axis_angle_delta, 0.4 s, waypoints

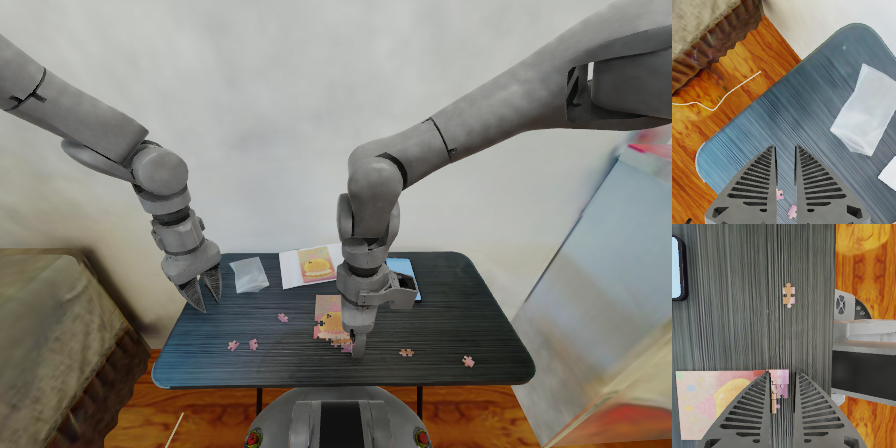R 205 -31 19, 0 0 -100, -100 0 0, 31. L 286 304 60, 0 0 -100, 77 -64 0, 24. Base. Camera -112 23 576, 81 -2 -59, -1 -100 1

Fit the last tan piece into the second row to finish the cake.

right position: -0.2 -0.5 0.8; rotation: -0.93 0.15 0.35 0.3; gripper: 2.0
left position: 0.0 0.0 0.0; rotation: -0.10 0.76 0.65 0.4; gripper: 2.4
base: 0.0 0.0 0.1
